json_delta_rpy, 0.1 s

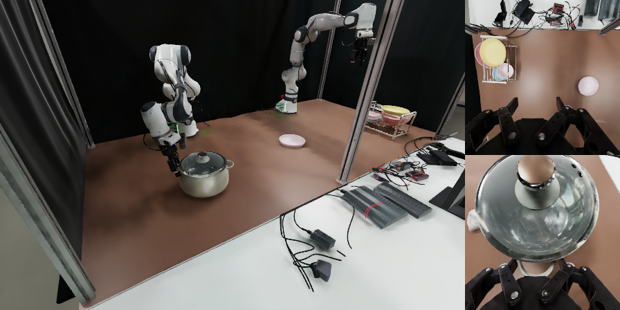R 596 -768 103, 12 22 -97, 94 -35 3, 88. L 574 518 493, 6 1 -100, 5 -100 -1, 88. Camera 1515 -983 726, -75 43 -51, 50 87 0

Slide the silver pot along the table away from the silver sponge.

{"right": {"position": {"x": 9.0, "y": 10.4, "z": 0.1}, "rotation": {"roll": 0.0, "pitch": 0.0, "yaw": 1.6}}}
